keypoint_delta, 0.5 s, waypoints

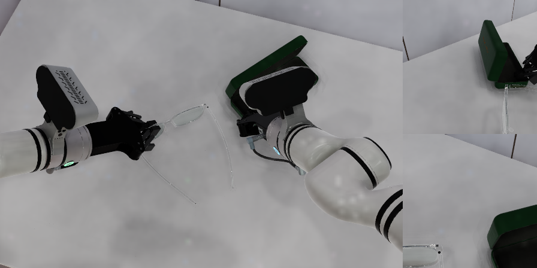R 89 765 385, -24 76 61, 93 0 36, 0. L -80 729 341, 67 60 43, 54 0 -84, 4. Camera 785, 0 91 41, 100 0 0

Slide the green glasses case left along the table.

R497500476496503493495503495 L484448505491515493498512487
